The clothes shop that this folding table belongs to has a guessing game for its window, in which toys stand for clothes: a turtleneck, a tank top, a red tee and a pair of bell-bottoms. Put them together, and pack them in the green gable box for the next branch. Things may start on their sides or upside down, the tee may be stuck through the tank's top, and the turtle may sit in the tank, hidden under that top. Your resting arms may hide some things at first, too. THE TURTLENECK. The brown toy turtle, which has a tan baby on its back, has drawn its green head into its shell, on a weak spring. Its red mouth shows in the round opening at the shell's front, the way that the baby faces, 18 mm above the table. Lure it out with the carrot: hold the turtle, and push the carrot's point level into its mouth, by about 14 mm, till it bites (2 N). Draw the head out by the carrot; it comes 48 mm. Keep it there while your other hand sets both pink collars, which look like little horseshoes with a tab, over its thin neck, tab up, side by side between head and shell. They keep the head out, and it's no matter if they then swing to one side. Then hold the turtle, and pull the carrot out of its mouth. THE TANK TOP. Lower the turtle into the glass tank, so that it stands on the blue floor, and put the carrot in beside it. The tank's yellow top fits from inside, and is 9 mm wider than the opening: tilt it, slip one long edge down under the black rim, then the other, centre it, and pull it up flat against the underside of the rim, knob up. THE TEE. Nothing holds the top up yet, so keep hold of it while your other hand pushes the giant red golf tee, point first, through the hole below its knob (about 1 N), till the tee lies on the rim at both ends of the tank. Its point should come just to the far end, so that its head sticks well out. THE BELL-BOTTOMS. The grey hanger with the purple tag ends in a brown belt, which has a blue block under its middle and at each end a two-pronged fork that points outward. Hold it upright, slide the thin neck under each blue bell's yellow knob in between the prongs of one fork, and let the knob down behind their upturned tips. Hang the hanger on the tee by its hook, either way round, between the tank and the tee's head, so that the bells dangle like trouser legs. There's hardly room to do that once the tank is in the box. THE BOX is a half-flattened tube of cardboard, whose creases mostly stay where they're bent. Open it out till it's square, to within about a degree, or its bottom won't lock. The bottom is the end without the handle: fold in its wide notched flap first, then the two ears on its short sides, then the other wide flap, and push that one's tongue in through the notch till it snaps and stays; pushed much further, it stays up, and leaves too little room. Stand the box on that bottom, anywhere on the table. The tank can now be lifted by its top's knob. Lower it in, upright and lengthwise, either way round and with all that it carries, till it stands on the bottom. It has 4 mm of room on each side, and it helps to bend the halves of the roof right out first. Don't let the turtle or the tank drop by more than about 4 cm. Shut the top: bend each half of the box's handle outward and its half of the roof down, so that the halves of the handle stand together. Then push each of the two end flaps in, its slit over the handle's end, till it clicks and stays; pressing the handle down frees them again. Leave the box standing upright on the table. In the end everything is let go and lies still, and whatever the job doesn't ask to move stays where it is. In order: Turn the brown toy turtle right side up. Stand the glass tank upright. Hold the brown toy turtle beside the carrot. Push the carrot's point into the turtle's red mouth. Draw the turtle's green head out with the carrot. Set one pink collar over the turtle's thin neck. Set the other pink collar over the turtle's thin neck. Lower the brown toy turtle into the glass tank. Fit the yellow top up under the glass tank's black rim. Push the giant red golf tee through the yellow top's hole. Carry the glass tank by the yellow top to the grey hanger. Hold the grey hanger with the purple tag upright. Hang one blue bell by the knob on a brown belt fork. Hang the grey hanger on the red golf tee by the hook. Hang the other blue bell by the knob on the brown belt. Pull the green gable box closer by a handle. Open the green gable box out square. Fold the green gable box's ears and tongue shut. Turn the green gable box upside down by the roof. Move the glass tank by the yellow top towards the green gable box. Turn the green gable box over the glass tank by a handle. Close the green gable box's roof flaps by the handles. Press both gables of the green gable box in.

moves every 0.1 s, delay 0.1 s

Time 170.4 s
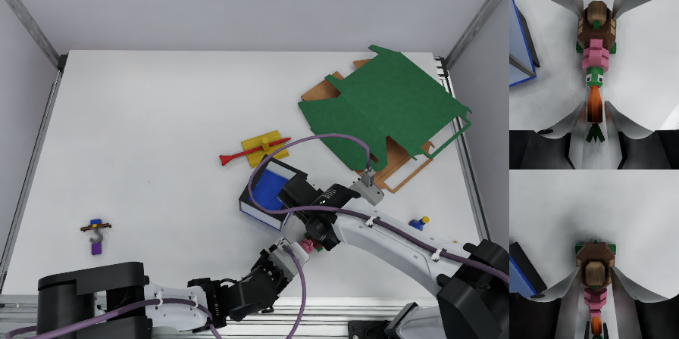C565 R539701307536588531563501422034 L519706290568544559566501424015

R500501499500500499465
R500501499500500500477
R500501499500500500480
R500501499500500500480
R500501499500500500480
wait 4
L497500497
L493500495
L490500492
L487500490
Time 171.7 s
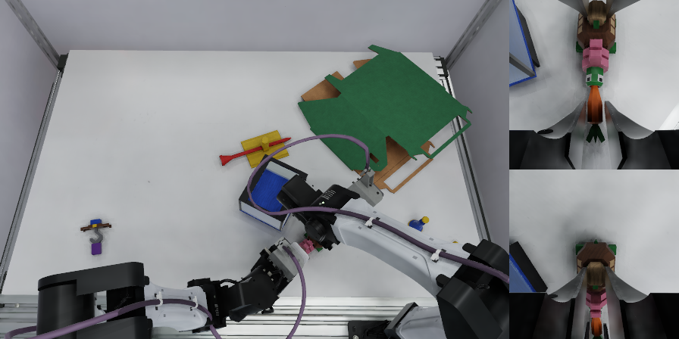C565 R539701307537588531563501422020 L519707289568543559565501424015

L488500491
L490498493
L493493496500498497490
L493492496500498496490
L494491496500498496490
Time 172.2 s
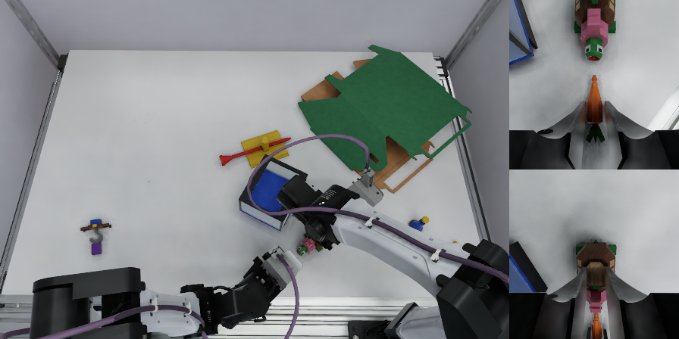C565 R539701307537587531563501422020 L514709286567546558564503423015

L494491496500498496490
L494491495500498496490
L496491497500498496490
L498491499500498496490
L500491501500498496490
